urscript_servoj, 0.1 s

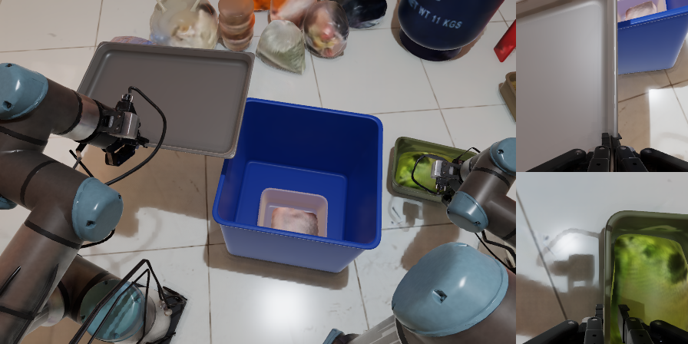R joints 70 -78 116 -140 -86 66, 565 -344 107, 21 1 -98, 98 8 21, 19. L joints 83 -131 123 -105 -97 -105, 316 369 350, 38 -16 -91, -92 -15 -36, 5. Camera 7 9 1016, 43 14 -89, 33 -94 1
servoj([1.2224, -1.3575, 2.0308, -2.4349, -1.4934, 1.1586]) # right
rq_move(199) # right
servoj([1.4492, -2.2869, 2.1473, -1.8408, -1.6895, -1.8372]) # left
rq_move(241) # left

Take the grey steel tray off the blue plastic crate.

servoj([1.7886, -2.1365, 2.2588, -2.0371, -1.7908, -1.5643]) # left
rq_move(255) # left
